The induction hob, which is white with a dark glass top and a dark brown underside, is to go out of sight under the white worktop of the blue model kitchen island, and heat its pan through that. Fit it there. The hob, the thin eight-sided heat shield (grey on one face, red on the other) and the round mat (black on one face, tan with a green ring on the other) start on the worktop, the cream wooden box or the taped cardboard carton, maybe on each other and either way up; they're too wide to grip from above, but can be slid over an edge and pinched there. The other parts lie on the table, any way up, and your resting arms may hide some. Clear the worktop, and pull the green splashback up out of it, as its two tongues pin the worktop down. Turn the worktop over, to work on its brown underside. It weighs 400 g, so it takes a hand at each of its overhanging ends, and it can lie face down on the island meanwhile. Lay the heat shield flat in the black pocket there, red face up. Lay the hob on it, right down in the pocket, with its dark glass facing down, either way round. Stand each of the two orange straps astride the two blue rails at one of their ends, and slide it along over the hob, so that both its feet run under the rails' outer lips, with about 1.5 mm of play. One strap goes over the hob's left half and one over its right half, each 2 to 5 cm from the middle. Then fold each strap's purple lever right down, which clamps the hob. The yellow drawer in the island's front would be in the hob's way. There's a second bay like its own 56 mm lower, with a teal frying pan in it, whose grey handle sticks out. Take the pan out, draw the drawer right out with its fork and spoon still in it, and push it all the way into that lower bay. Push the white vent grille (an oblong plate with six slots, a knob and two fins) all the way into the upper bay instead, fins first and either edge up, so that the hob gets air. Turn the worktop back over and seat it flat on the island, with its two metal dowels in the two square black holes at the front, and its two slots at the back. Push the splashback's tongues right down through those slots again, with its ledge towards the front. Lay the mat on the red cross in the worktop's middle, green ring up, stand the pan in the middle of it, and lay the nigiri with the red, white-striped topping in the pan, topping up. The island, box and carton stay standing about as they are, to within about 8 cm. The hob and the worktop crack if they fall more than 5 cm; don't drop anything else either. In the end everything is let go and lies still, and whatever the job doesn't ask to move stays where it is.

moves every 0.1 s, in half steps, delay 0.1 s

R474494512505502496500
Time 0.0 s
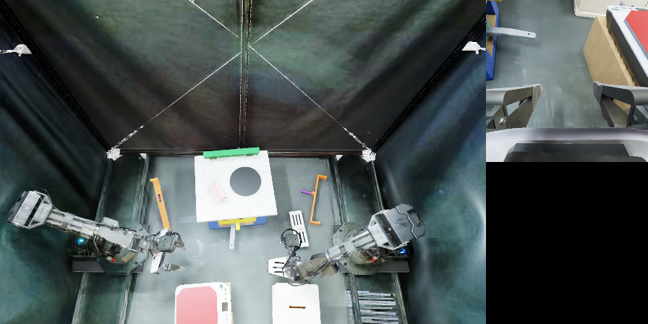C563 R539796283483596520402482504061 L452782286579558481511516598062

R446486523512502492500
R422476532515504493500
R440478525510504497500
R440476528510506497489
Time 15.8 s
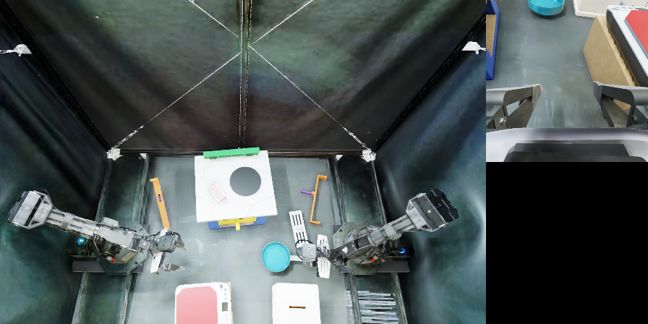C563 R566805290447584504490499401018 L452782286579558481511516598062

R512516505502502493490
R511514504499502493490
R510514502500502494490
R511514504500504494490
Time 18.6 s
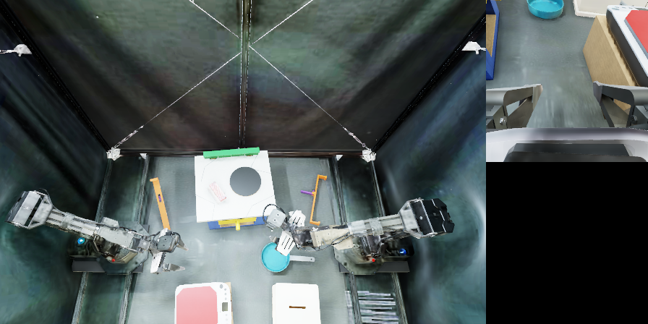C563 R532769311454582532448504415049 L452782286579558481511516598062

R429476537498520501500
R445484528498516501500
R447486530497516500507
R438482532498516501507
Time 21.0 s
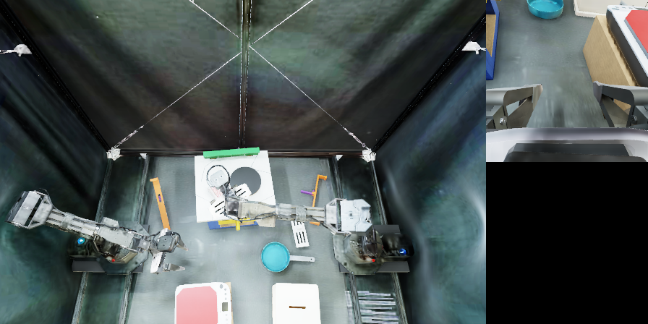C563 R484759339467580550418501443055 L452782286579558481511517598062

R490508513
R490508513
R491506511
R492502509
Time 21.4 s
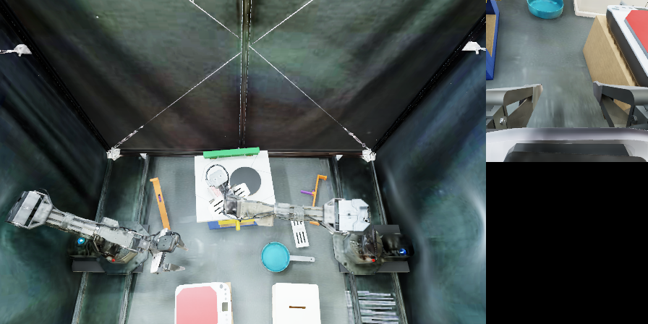C563 R484760340467580550417501444055 L452782286579558481511517598062

R495498507
R495500507
R495500507
R495498507
R495498507
R495498507
R495498507
R495498507
R497500505
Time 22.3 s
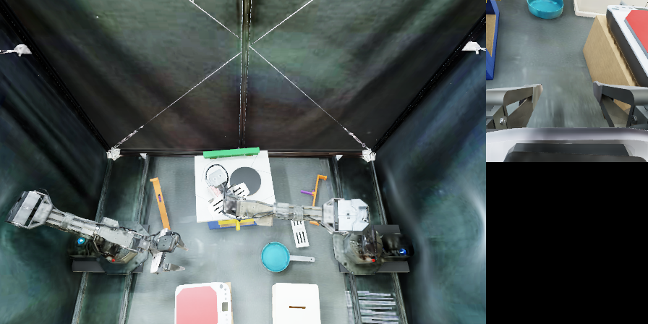C563 R483761341467580550417500444055 L452782286579558481511517598062

hold
hold
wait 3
R495510510
R491518521
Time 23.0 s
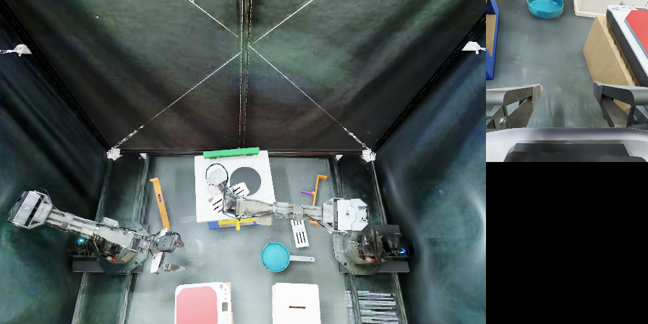C563 R482761341466580550417499444055 L452782286579559481511517598062

R492516518
R493516516
R492514512
R493516511
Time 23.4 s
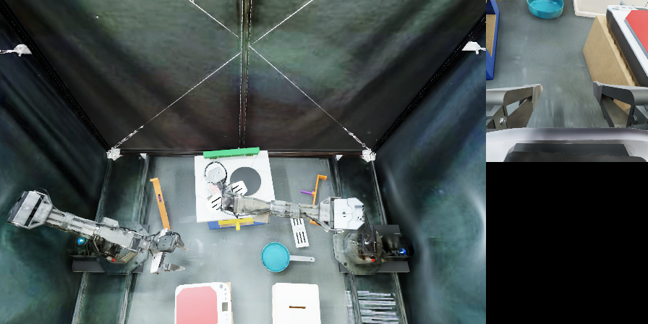C563 R481764344466580550416499445055 L452782286579559481511517598062

R495512510
R497512508
R495510507
R497510508
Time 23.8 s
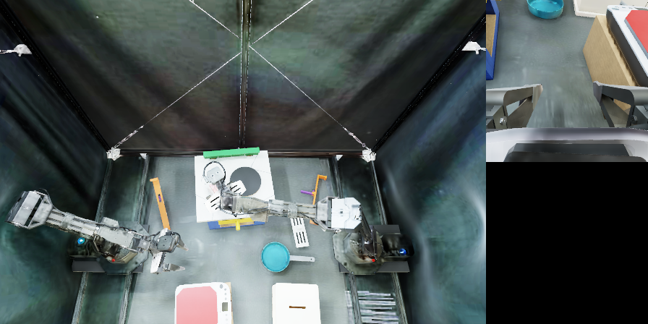C563 R480766346466580550416499445055 L452782286579559481511517598062

R495508510
R497508508
R498504504
hold
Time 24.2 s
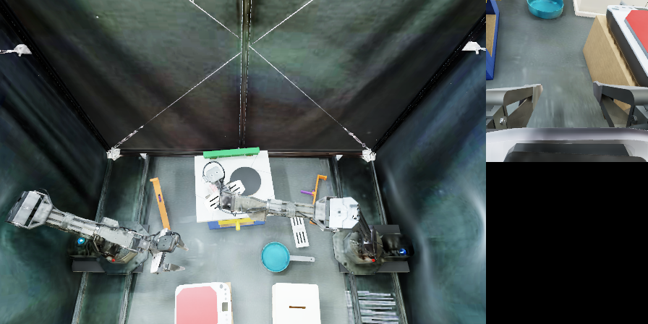C563 R479768347466580549416499445055 L452782286579559481511517598062

hold
hold
R501498502502498499468
R501498502502498499468
R501500502502498499460
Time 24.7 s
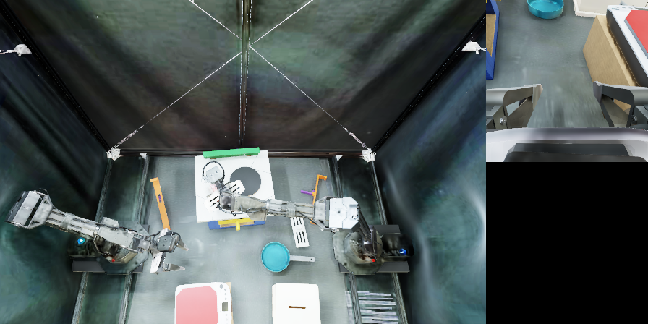C563 R479768347466580550417499445041 L452782286579559481511517598062

R501498502500500500464
R501498502500500500464
R501498502500500500464
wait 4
R501466502
R501434502
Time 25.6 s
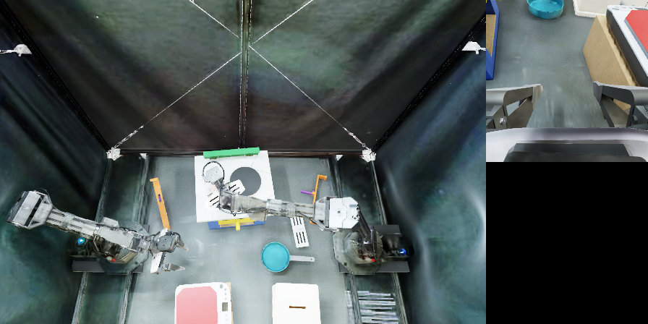C563 R479767347466580549417499444037 L452782286579559481511517598062

R517422483501502502490
R534426463501504502490
R547446441501504504490
R553472423501504504490
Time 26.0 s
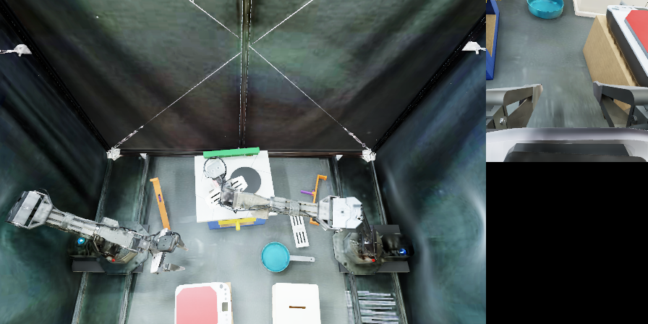C563 R483758346468580551416500447037 L452782286579559481511517598062

R557496419
R558506424503502500490
R561510430
R561512430502502499490
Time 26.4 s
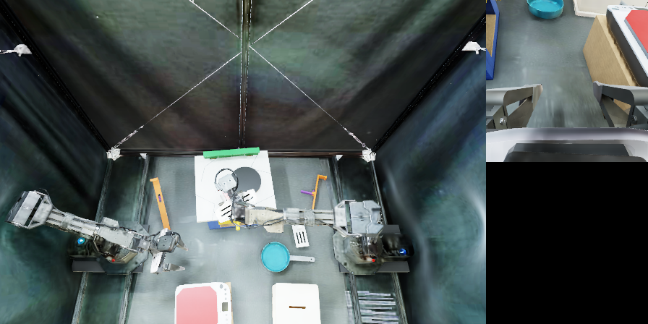C563 R492757334469579552414500449037 L452782286579559481511517598062

R561516432502502499490
R561522432502504499490
R561524432
R562530437500502500490
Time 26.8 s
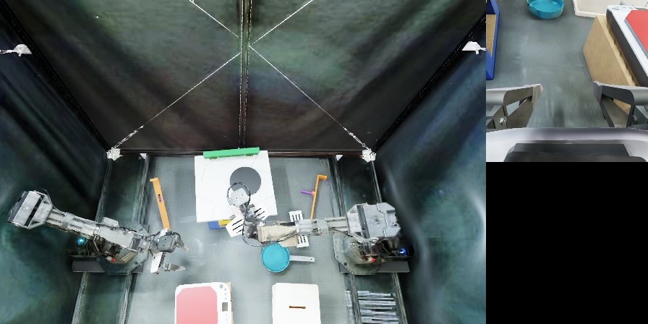C563 R503760322470579553412500452037 L452782286579559481511517598062

R563536441
R564540443502502499490
R561546445
R561550448502502499490
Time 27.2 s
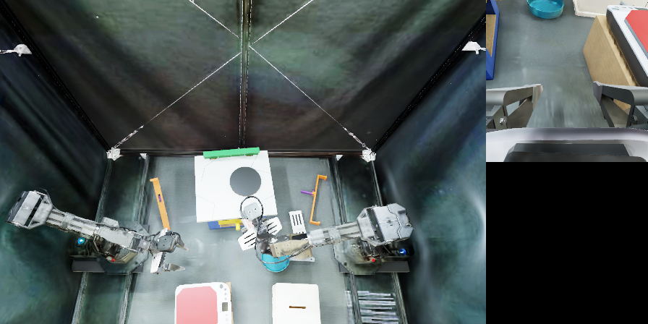C563 R511765314471579554411499454037 L452782286579559481511517598062

R561554451
R542538469
R542542469500500497490
R548550470
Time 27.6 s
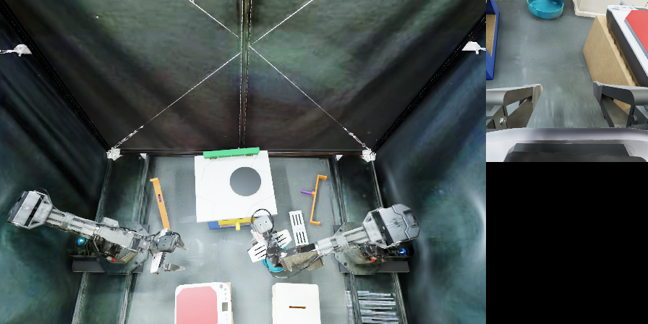C563 R519772307471579554411498455037 L452782286579559481511517598062

R557560459500502497490
R541542468
R542544472
R548554472502502496490
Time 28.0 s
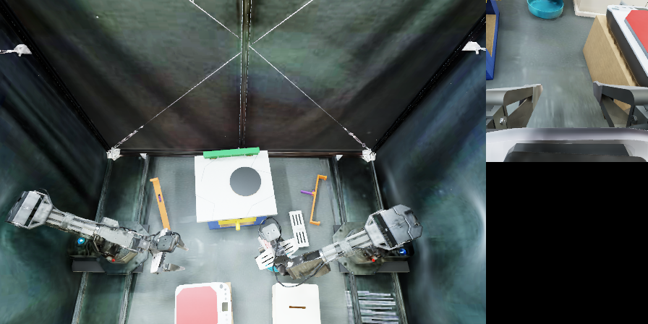C563 R526780301472580554410498457037 L452782286579559481511517598062

R554562467
R540548473
R535550483503500495490
R531552487
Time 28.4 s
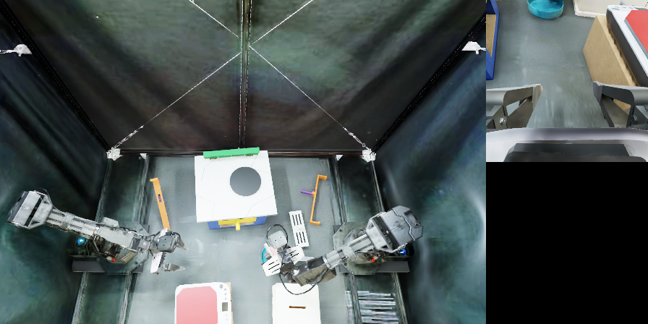C563 R532786297473580553409497458037 L452782286579559481511517598062

R531554490
R528548489503498495490
R528542492503498495490
R521538497503498495490
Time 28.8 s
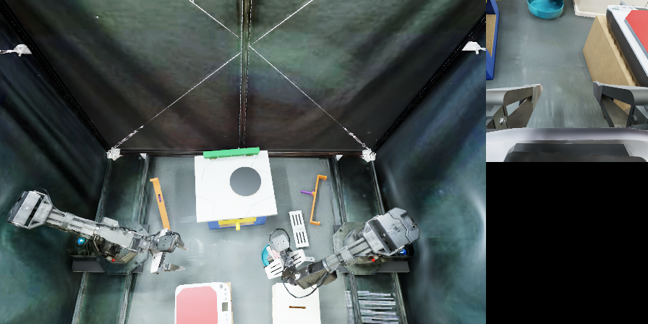C563 R534792295473580553409496459037 L452782286579559481511517598062

R518534500503498495490
R516530500505498496490
R515528503506500495490
R515528503505500493490
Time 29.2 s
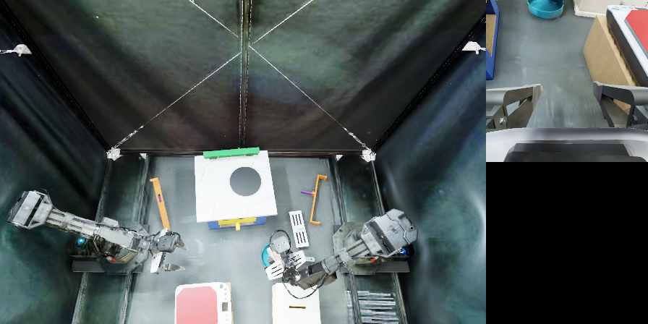C563 R535795294472580553409496459037 L452782286579559481511517598062

R517528501505498493490
R515526503503498495490
R515522503503498495490
R517518504503500495490
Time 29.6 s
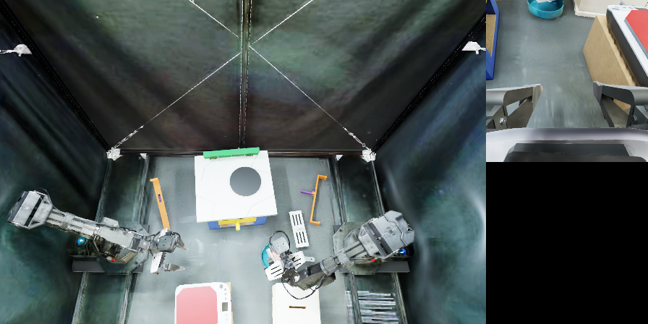C563 R535798294473581553409496458037 L452782286579559481511517598062

R517516504505500496490
R517514504505500496490
R517514501503500495490
R515514503505500493490
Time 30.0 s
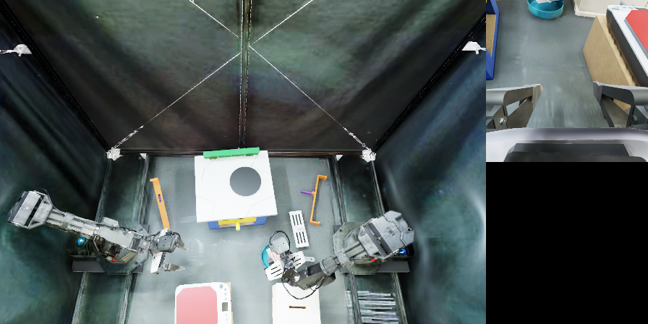C563 R535798294472580553409496459036 L452782286579559481511517598062

R515514503505498493490
R515514503503498495490
R514512501
R515512503505498496490
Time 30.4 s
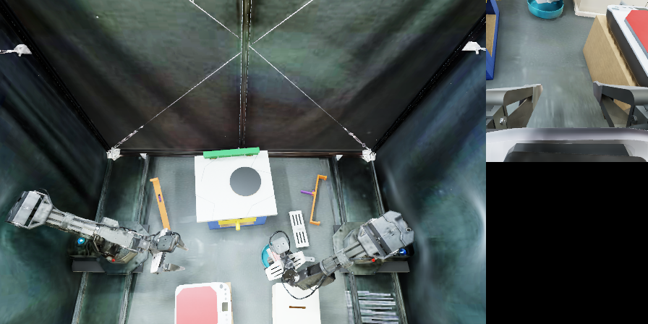C563 R535798294473581553409496459037 L452782286579559481511517598062

R515512503505498496490
R517512504503500495490
R517512501503500495490
R515512503503500495490
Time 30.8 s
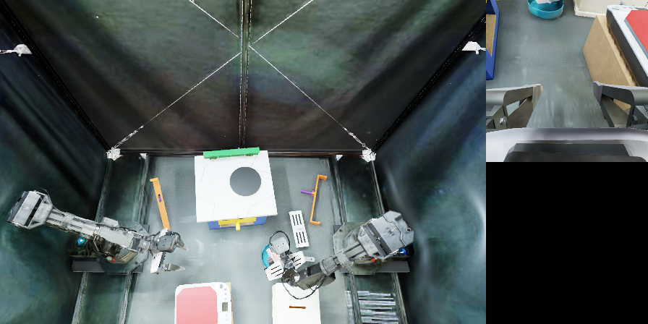C563 R535798294473580553409496459037 L452782286579559481511517598062

R515510503503498495490
R515510503503500495490
R515510503505498496490
R515510503505498496490
R515510503503498495490
R515510503503500495490
R515510503503500495490
R514510501505498496490
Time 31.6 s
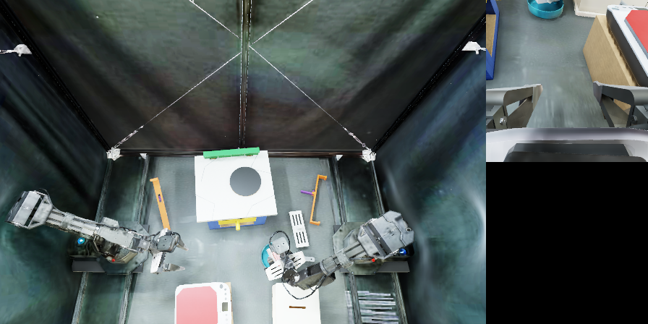C563 R535798294473581553409496459037 L452782286579559481511517598062

R514510501505498496490
R514510501505498496490
R514510501503500495490
R514512501503500495490
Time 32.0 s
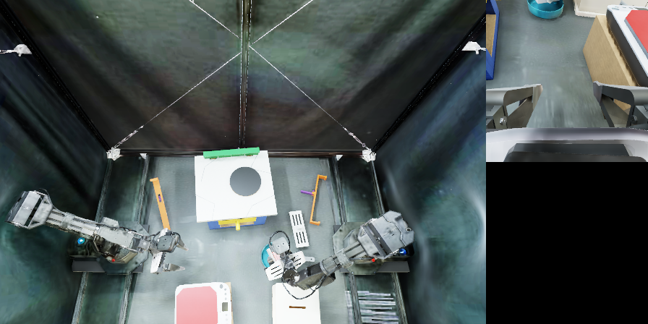C563 R535798294473580553409496459036 L452782286579559481511517598062

R515512503503500495490
R514512501503498495490
R513510500503498495490
R513510500
R514510501505498496490
R514510501505498496490
R513510502505498496490
R514510501503500495490
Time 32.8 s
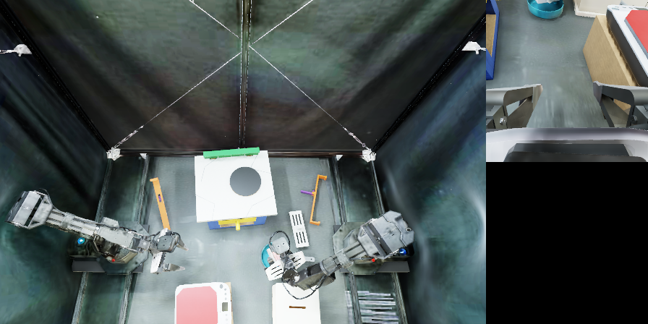C563 R535798294473580553409496459036 L452782286579559481511517598062

R515510503503500495490
R521516503503500495490
R524520503
R527520503
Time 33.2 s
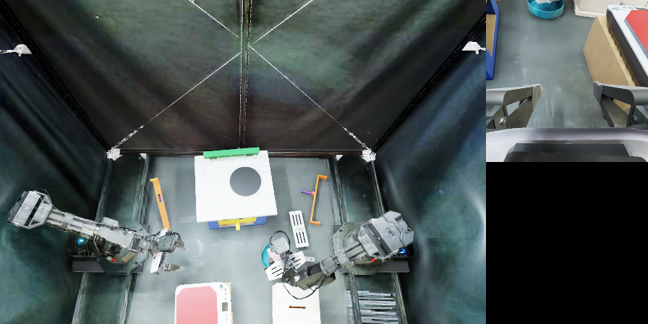C563 R535799295473581553409496459036 L452782286579559481511517598062

R523518502505498496490
R520514502505498496490
R517512501505498496490
R518512503503498495490
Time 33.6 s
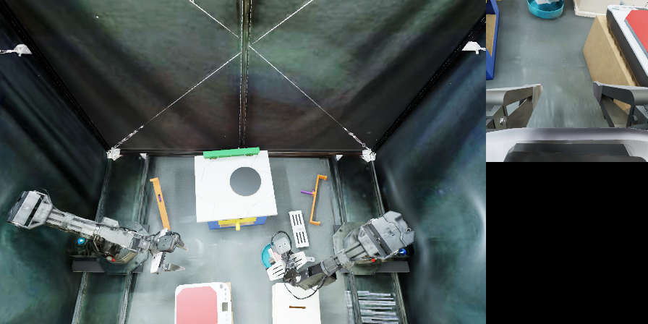C563 R537799295473580553409496459036 L452782286579559481511517598062

R510506502503498495490
R503500503503500495490
hold
R503502500
